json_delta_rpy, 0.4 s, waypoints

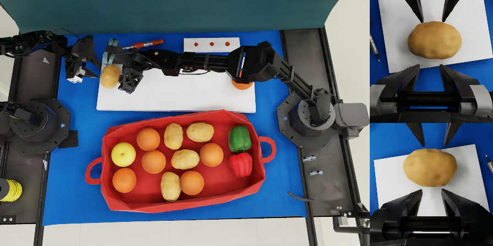R 169 185 50, 12 60 -79, 98 -20 -1, 34. L 192 275 54, -9 -53 -84, -98 20 -3, 35. Camera -300 -30 977, 30 -1 -95, -2 -100 0

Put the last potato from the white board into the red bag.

{"right": {"position": {"x": -1.2, "y": -3.1, "z": -13.3}, "rotation": {"roll": -0.8, "pitch": 0.4, "yaw": -0.1}}, "left": {"position": {"x": -7.0, "y": 1.0, "z": -11.7}, "rotation": {"roll": 0.1, "pitch": 0.9, "yaw": -0.2}, "grip": 0.54}}
